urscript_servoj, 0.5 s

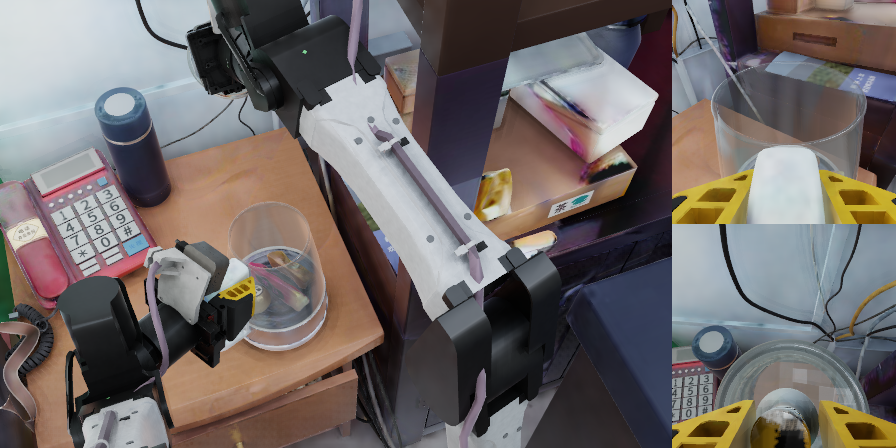R joints 14 106 118 -48 8 5, 503 -44 351, 81 7 -58, 9 -100 0, 31. L joints 1 85 31 30 57 19, 344 15 160, 51 -83 -23, -85 -53 2, 26. Camera -98 55 916, 52 -19 -83, -34 -94 0
servoj([0.2450, 1.8516, 2.0648, -0.8377, 0.1344, 0.0868]) # right
rq_move(172) # right
servoj([0.0115, 1.4854, 0.5486, 0.5221, 1.0001, 0.3316]) # left
rq_move(185) # left

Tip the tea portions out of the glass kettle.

rq_move(255) # right
servoj([0.0420, 1.2719, 0.6845, 0.2000, 1.0255, 0.2245]) # left
rq_move(255) # left
